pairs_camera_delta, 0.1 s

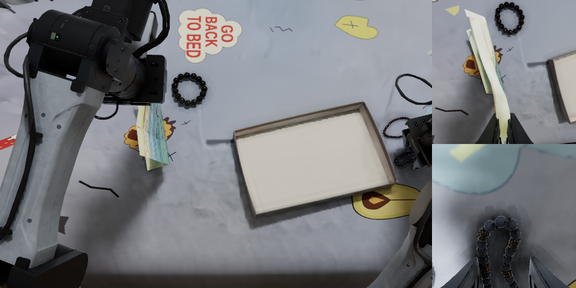R 422 27 901, 0 43 90, 26 87 -42, 38. L -114 -86 660, 8 3 100, 100 4 -8, 8. Camera 873, 0 -43 -91

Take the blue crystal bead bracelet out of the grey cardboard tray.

R: position x=-1 y=-6 z=-12 rotation rx=+0.5 ry=-0.3 rz=+0.1 grip=+1 | L: position x=+1 y=+5 z=-12 rotation rx=+1.1 ry=+0.4 rz=-0.2 grip=-8
